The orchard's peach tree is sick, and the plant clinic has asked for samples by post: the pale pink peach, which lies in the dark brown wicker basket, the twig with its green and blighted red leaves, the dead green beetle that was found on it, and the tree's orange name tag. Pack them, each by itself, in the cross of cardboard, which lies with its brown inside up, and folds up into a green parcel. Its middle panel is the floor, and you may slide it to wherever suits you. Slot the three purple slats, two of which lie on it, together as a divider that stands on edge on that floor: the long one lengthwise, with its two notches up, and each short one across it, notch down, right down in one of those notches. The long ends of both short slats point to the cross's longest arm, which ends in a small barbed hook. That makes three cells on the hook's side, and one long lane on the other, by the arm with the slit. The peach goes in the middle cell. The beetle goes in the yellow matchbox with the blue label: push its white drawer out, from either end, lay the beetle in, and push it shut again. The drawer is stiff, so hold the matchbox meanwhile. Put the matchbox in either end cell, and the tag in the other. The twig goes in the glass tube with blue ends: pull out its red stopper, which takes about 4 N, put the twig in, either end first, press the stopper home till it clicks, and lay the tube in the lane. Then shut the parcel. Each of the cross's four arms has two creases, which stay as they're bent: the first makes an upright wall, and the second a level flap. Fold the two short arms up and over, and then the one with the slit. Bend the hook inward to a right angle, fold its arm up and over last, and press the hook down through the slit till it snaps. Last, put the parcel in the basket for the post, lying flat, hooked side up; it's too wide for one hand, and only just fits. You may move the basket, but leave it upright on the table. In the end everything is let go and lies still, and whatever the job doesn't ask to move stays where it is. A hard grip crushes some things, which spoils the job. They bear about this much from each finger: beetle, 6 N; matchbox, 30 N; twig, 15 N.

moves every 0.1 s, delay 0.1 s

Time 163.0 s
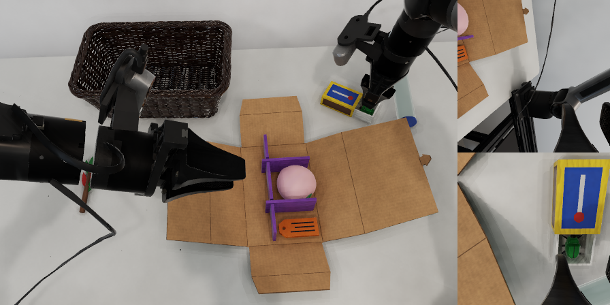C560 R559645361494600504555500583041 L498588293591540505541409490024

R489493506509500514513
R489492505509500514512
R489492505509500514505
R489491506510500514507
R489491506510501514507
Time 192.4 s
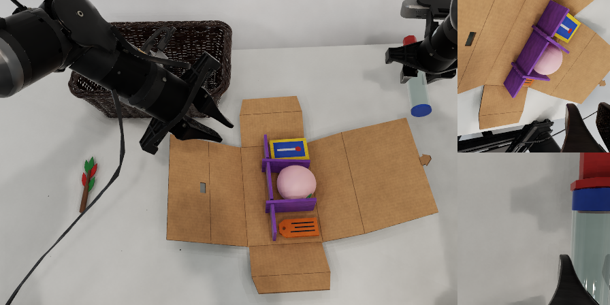C560 R579641368502597526599501488032 L494612322567574499563444554021

R510454483510496496490 L527493489507509489506
R508465491508497497490 L520495493505506492500
R505467489509496496490 L520495492505506492506
R501466483510495496490 L522495491505507492506
R499461478511494495490 L526495489506508491500
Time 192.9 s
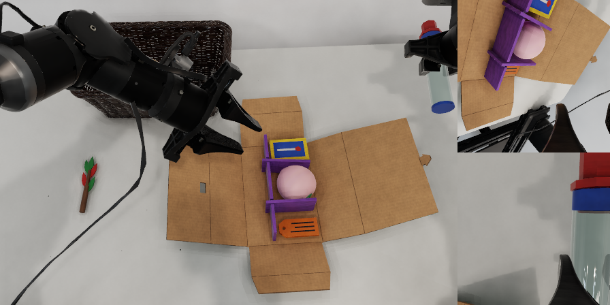C560 R581628361504594535600499491032 L502610318575566496561433543035

R499469487509495496490 L520496492504506493500
R492473485508492496490 L519497492504506492506
R485476480508490496490 L521498491504507492506
R480475474509488496490 L525499489505508491500
R486479483508491496490 L519500492503506493500
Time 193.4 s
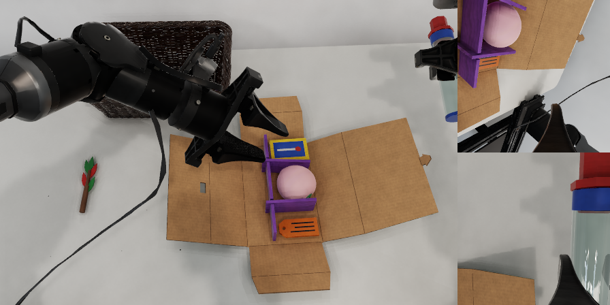C560 R578618351504590543600497498032 L510608314582557493557424531042

R483482484508490496490 L511502496501503496500
R478485480508488496490 L505502499
R473486475508485496490 L504503500
R480487484506489497490 L503503499
R480490484506488497490 L503503499
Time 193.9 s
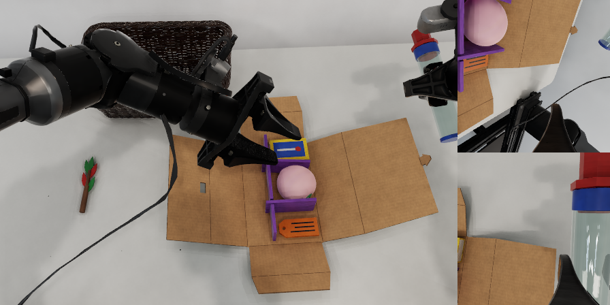C560 R569614340499587550599493513032 L513608313584554491554421527042

R476493480506486497490 L503502500
R472495475506484497490 L502501500
R479494483505488498490
R480495483505487498490
R477497480505486498490
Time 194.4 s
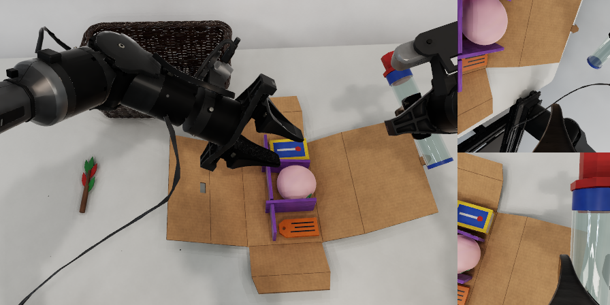C560 R559615330493585552595491529032 L514608312584554490554421528042

R473499475505484498490
R472500472505483498490
R473501471506482498490
R476501473505482498490
R477503473505482498490
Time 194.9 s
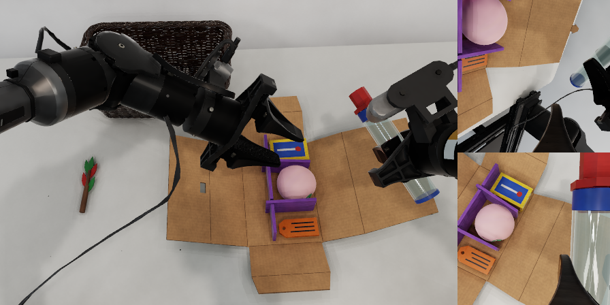C560 R549618317483584551587488548032 L514608312584554490554421528042

R478503473505482499490
R480503474505484500490
R485499484504488500490
R488498488504491500490
R490498489504491500490
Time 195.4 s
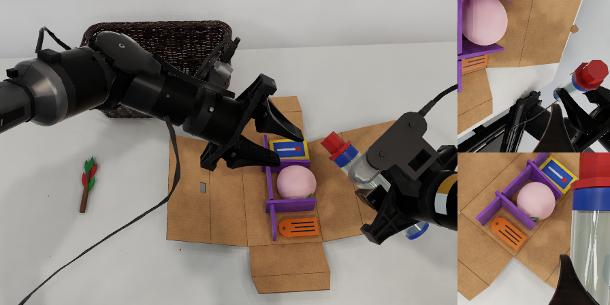C560 R542622305474584548575485565032 L514608312584554490554421528042

R491499489504491500490
R492498491503492500490
R492496494503494501490
R493496495503495501490
R493496495503495501490
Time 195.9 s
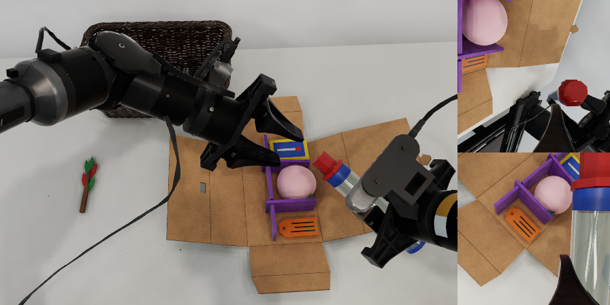C560 R540624300471584547568484571032 L514608312584554491554421528042

R493496495503495501490
R493496496503495501490
R494495499503496501490
R496494501503498501490
R497493503503498501490
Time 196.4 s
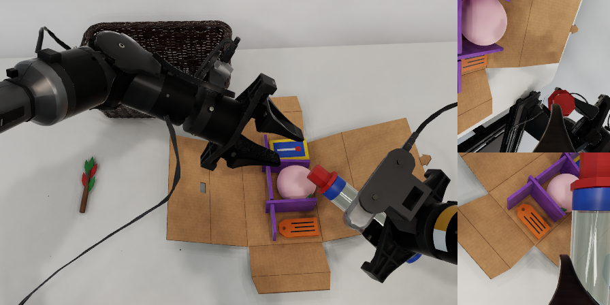C560 R539625296469584545564484575032 L514608312584554491554421528042

R497493503503499501490
R497494503503499501490
R497494503503499501490
R497495504
R498496503
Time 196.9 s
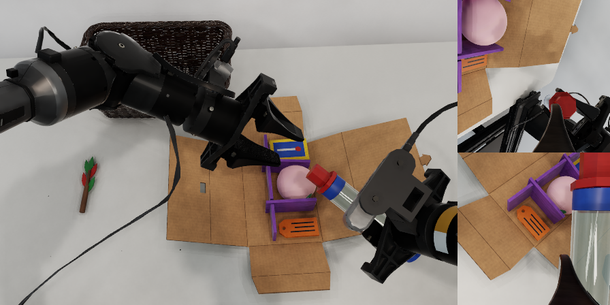C560 R538624297468583546564483575032 L514608312584554491554421528042

R498497502
R499497502
R499497501
R499498501
hold
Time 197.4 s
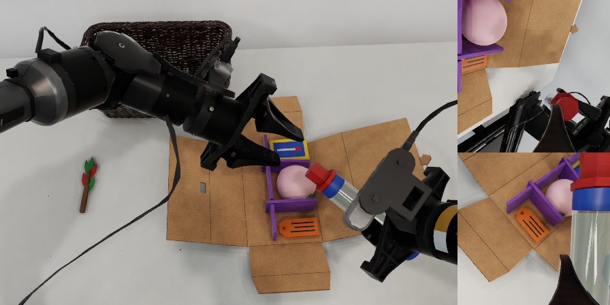C560 R538624297468582547564482575032 L514608312584554491554421528042

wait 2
L507505495
L514508491
L516510488
L510509490
L508509492
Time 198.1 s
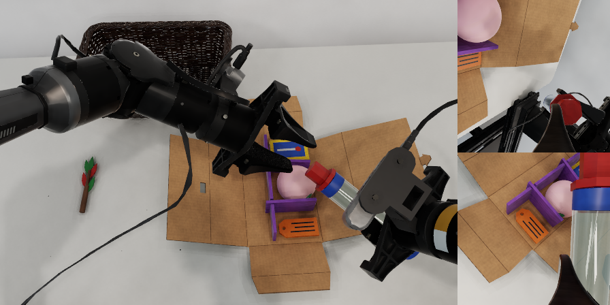C560 R538623297468582547564482575032 L518609310584553491554420528042

L507509493
L507509492
L506508492
L506508493
L506508493
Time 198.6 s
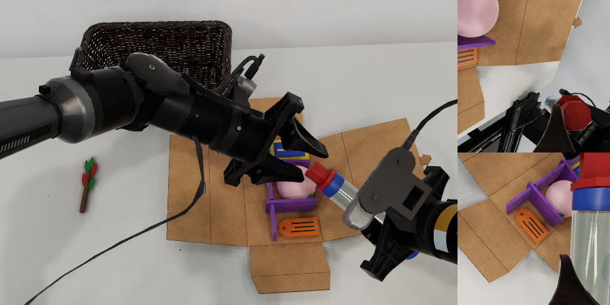C560 R538623297468582547564482575032 L522611308584553491554420528042

L505508493
L503507494
L501505496
L500504497
L499504497
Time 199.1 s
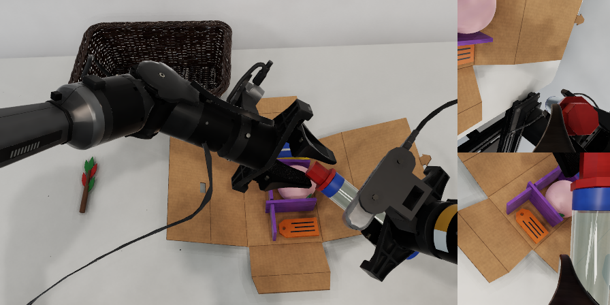C560 R538623297468582547564482575032 L524613307584553491554420528042

L499504497
L498504498
L498504498
L498503498
L499502499
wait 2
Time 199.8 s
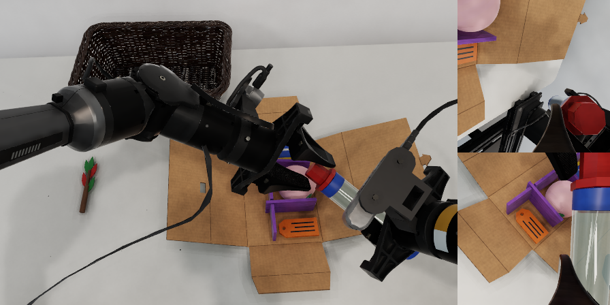C560 R538623297468582547564482575032 L524613306584554491554421528042

L500500500500500499492
L500500500500500499492
L500500500500500500485
L500500500500500500485
L499500501499500500485
L499500500499500500491
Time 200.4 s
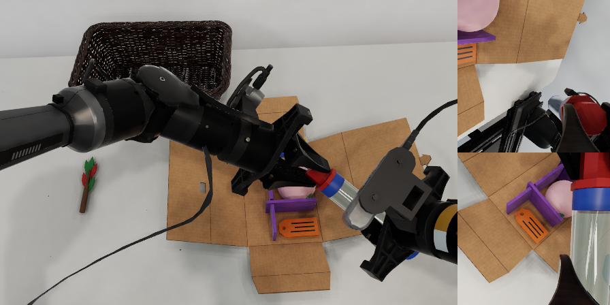C560 R538623297468582547564482575032 L524614306584553491554420528022

L500500500500500500492
L500500499500500500492
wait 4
L496498502
L493497505
L490495507
L487494509
L481492515
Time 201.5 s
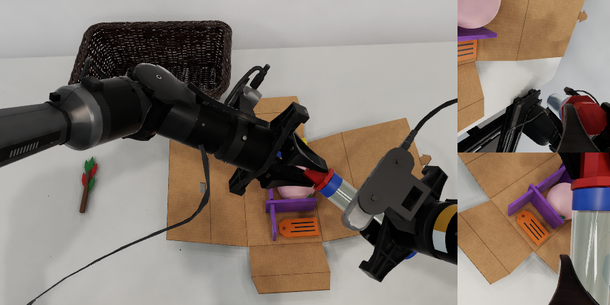C560 R537623297466581548563482575032 L523613306585552489553420529022

R503502499 L474490520503500501490
R504504499 L463493522507502504490
R503503499 L458497518510504506490
R501502499 L458496512512507507490
L458496510514508507490
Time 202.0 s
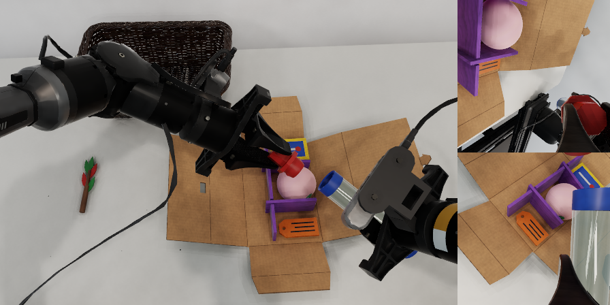C560 R537623297467582548563482575032 L510613313582557490557422525021

L457497509514509507490
L456498510514509507490
L470498506510507505490
L471499506510507505490
L467499508512508506490
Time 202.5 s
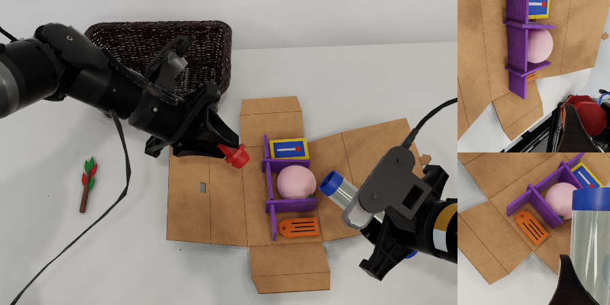C560 R538623297467582548564482575032 L494614317575566492566425508021

L462499509513509507490
L459501512515509508490
L458502513516510509490
L464501512514509508490
L465503514515509509490
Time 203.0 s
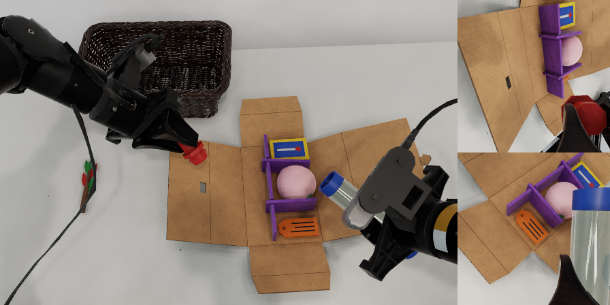C560 R538623297467582548564482575032 L479616321567574496573433490021

L464505515517510510490
L472502513514508508490
L472505516516509509490
L471509519518509510490
L471514522521511512490
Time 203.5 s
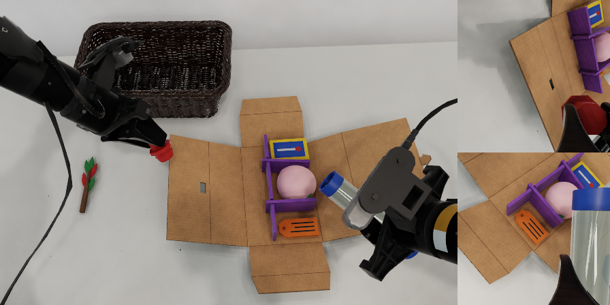C560 R538623297467582548564482575032 L467620325559581500577444470021

L473519522521511513490
L479522521520511513490
L482525521520511513490
L487527521519511513490
L491528522519511514490
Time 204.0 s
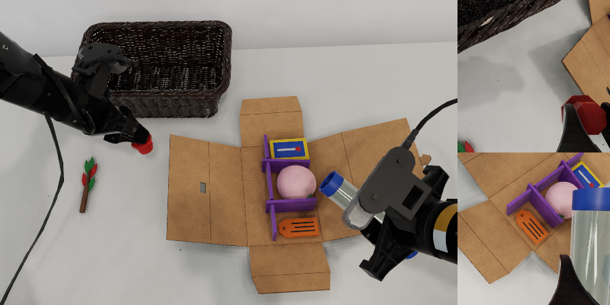C560 R538623297467582548564482575032 L458628332546587515578468446021

L496528522519511513490
L499526521519510512490
L499518516514507508490
L499516512510505505490
L500514509506503503490
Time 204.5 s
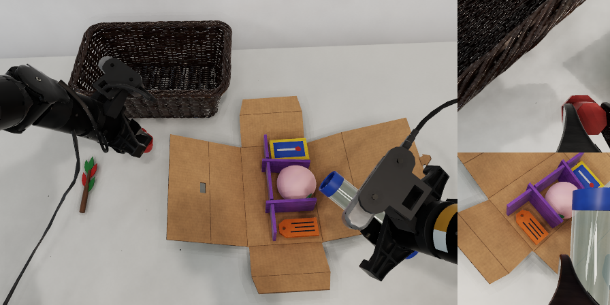C560 R538623297467582548564482575032 L456639339536589529572494431021

L501514507505502503490
L501510505504501502490
L501508504
L500507503
L500508502
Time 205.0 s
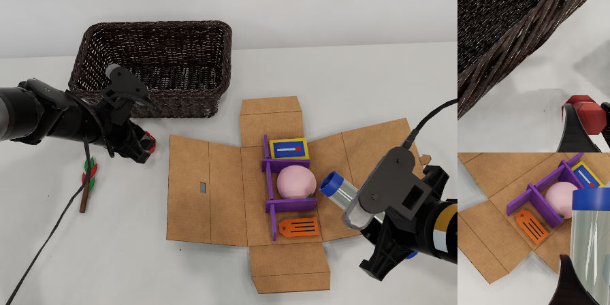C560 R538623297467582548564482575032 L456644340535588532570498429021

L500509502
L500509502
L500507502
L500504502
L500502501
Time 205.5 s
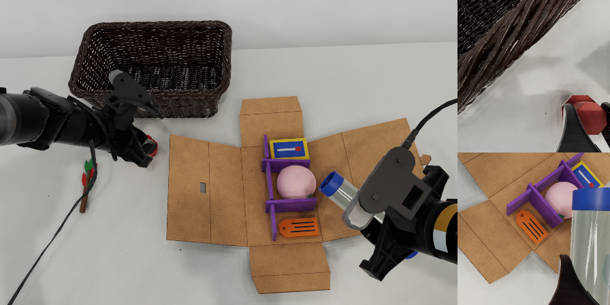C560 R538623297467582548564482575032 L456648340535588533570499429021

hold
hold
hold
hold
hold
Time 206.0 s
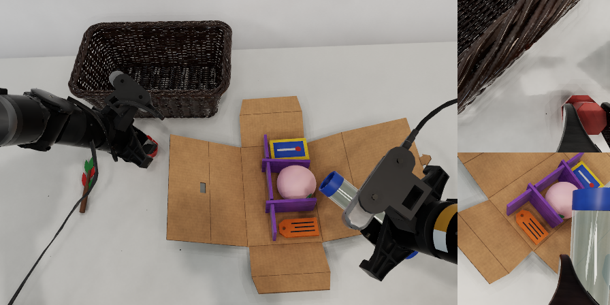C560 R538623297467582548564482575032 L456648341535588533570499429021

hold
L500500500500500500514
L500500500499500500507
hold
hold
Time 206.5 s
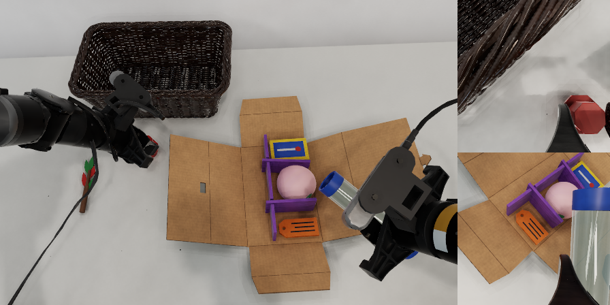C560 R538623297467582548564482575032 L456648341534588533570499429029

L500499502
L500498502
L500498502
L500499502501500500509
L500499502501500500509
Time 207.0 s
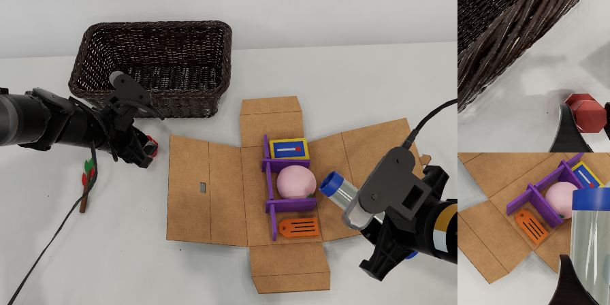C560 R538623297467582548564482575032 L456648341534588533571499429030

hold
hold
hold
hold
L500484500
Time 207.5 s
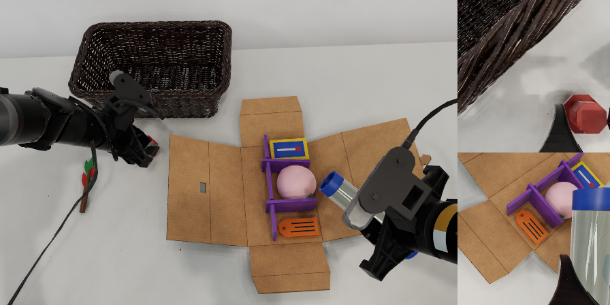C560 R538623297467582548564482575032 L456648341534588533571500429037

L499469499
L492468497497493501505
L486476493494488502505
L479486489491483503500
L476491488490482503500
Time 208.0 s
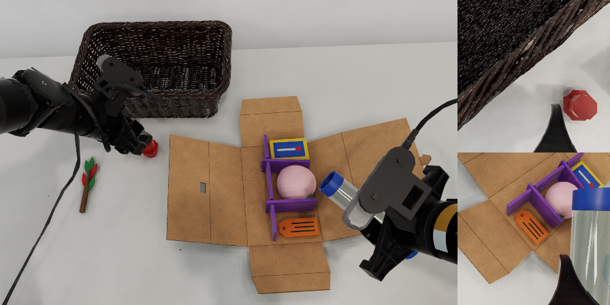C560 R538623297467582548564482575032 L453639341530589534576499435041

L474492489490480503500
L474492489490480504500
L472491490490479504500
L472491490491479504500
L471491489491479504500
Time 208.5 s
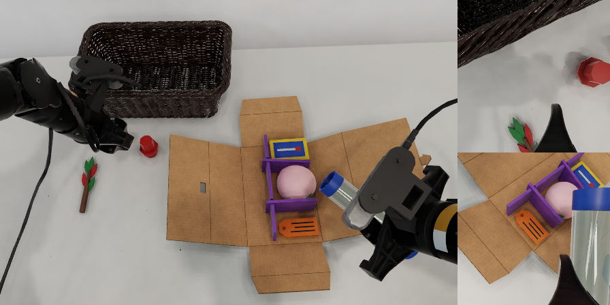C560 R538623297467582548564482575032 L445637336518595526591495458041

L471491489490479504500
L472492490491480504500
L475492490492483504500
L479493491493486504500
L485495494496491503500
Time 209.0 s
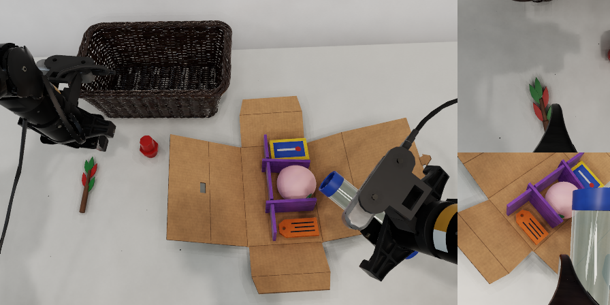C560 R538623297467582548564482575032 L436634333508598517599495484041

L487496495497492502500
L488496495497493502500
L487495495497492502500
L487496495496492502500
L486496495496492503500
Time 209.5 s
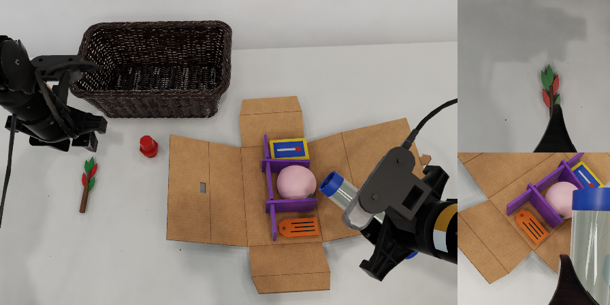C560 R538623297467582548564482575032 L432633331504599513600496495041

L487497495496493503500
L490499496497495502500
L492500497498497501500
L494501497
L495501498
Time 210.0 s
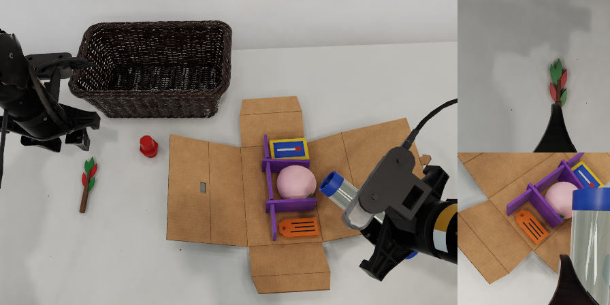C560 R538623297467582548564482575032 L430632330502599510600497501041

L496501497
L496501497
L496501498
L497501498
L498500499
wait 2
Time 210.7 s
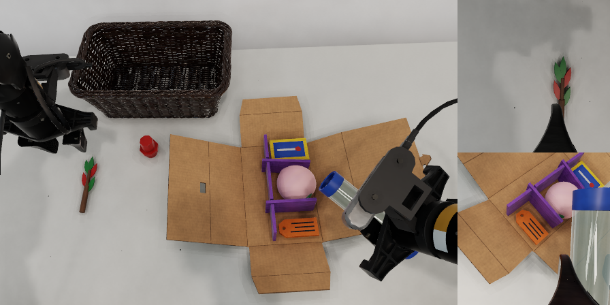C560 R538623297467582548564482575032 L429632330502600509600498502041

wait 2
L500515502
L500530504
L500527504
L500528504
L500527505
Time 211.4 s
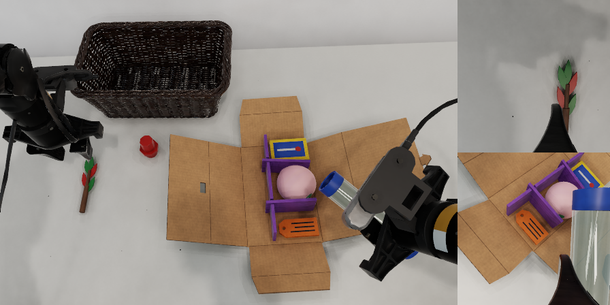C560 R538623297467582548564482575032 L429639330502600508600498502041

L500526505
L500524504
L500520504
L500517503
L500512502
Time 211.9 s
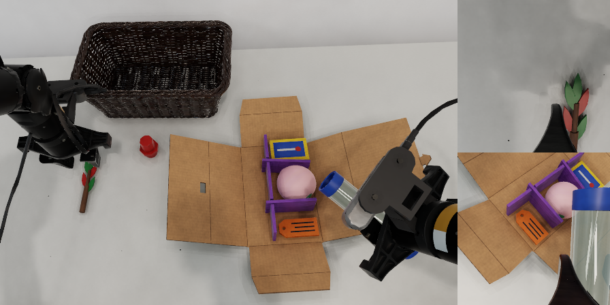C560 R538623297467582548564482575032 L429649332501600508600498502041

L500509502
L500509502
L500510501
L500510501
L500510501
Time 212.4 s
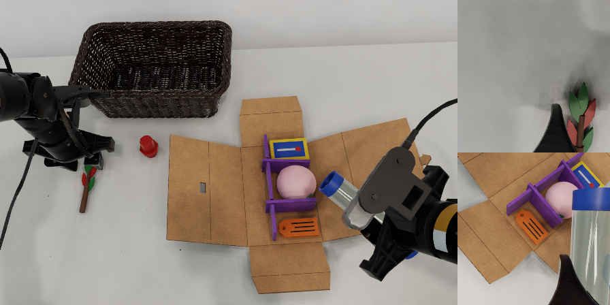C560 R538623297467582547564482575032 L429653332501600508600498502041

L500507501
L500505500
L500503500
hold
hold
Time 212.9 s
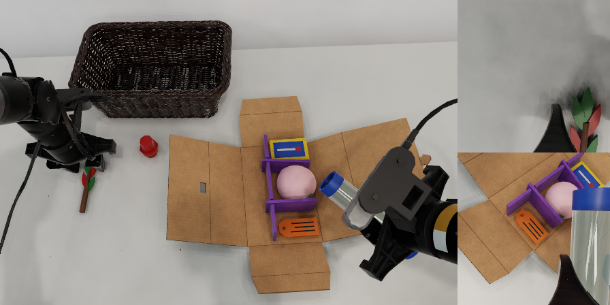C560 R538623297467582548564482575032 L429654332501600509600498502041

L500501500501500500495
L500501500501500500495
L500500500501500500495
L500500500500500500495
L500499500500500500495
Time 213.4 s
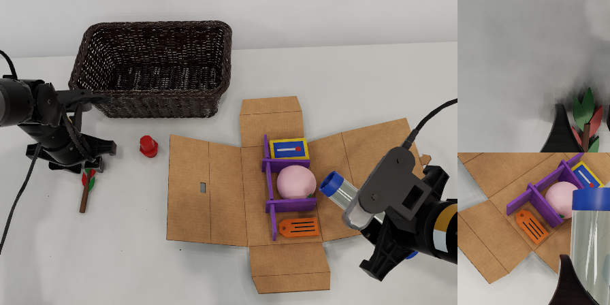C560 R538623297467582548564482575032 L429655332501600509600498502034

L500499500500500500495
L500499500500500500495
L500499500500500500495
L500499500500500500495
hold
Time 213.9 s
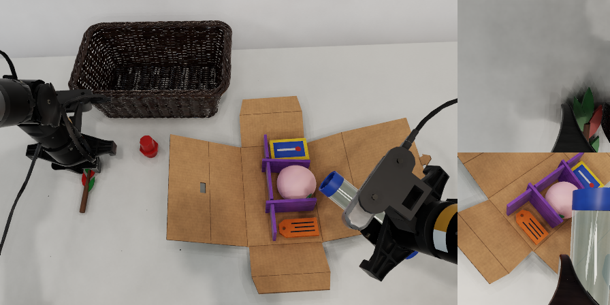C560 R538623297467582547564482575032 L429655332501600509600498502025

hold
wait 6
R487494505497498506490 L500488500
R474487510494497511490 L500475500
R470483512494497513490 L501473500
R466480514494497515490 L506468502503499498500
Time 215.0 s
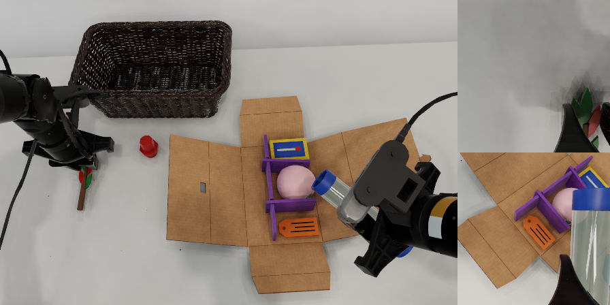C560 R534622298462582542562489577032 L428651332501600509600499502024

R464480515494497516490 L510463503507497496500
R467481514495497514490 L512466505508497496500
R468482512494497514490 L516465505509496494500
R468483511493497514490 L520464504510496493500
R467482511492496514490 L522463504511496492500
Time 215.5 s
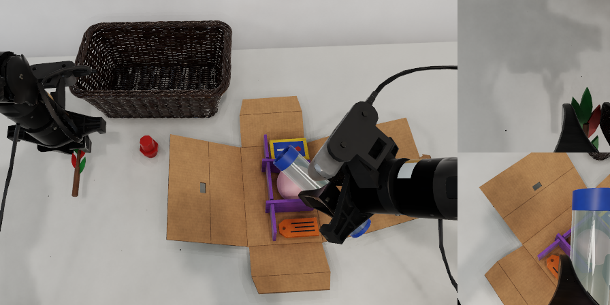C560 R520616303446577533560508580032 L431637333504598519600494506024

R466480511492496515490 L523462503512495492500
R465480511492496515490 L523462502512495491500
R465480510493496515490 L523462503512495491500
R465479510493496516490 L523462505513495491500
R465478510492495516490 L523461505513495491500
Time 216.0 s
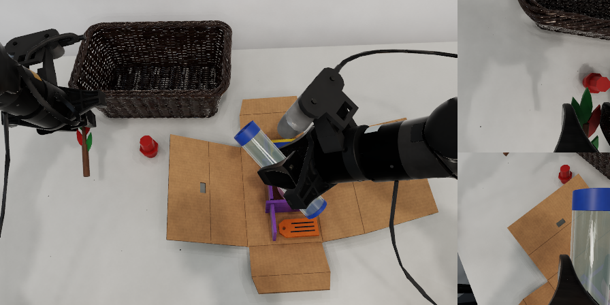C560 R507610308431569523553526580032 L438621335512593536598483510024

R466478510492495516490 L523461506513495491500
R466477510492495516490 L523460507514495491500
R466476510493495516490 L523458508514494491500
R466476510493496517490 L522456509515494491500
R465475510493495517490 L521455510515495491500
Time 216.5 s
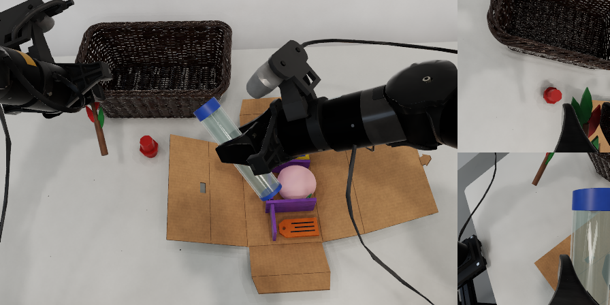C560 R493605313419557512543545579032 L447606335519584551594470514024

R464475509493495517490 L521453510516495492500
R465474508493495517490 L521453510516496492500
R476479503495496513490 L521452509516495492500
R487484499498497508490 L521452509516495492500
R494487497500497505490 L520455508515496492500
